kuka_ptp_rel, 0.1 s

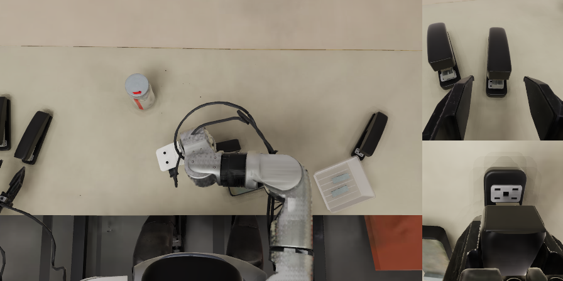R joints -89 -19 85 0 5 69 71, 260 -18 28, 2 -15 -99, 95 31 -3, 29. L joints 29 65 19 26 -62 -11 -52, 208 391 68, 87 -23 -43, -25 -97 0, 43. Camera 153 -2 855, 16 -3 -99, 3 -100 3

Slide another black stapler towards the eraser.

R: PTP_REL {A1 0.86, A2 1.93, A3 -0.20, A4 1.66, A5 -0.26, A6 0.66, A7 -0.83}
R: GRIP(0.0)
L: GRIP(43.7)
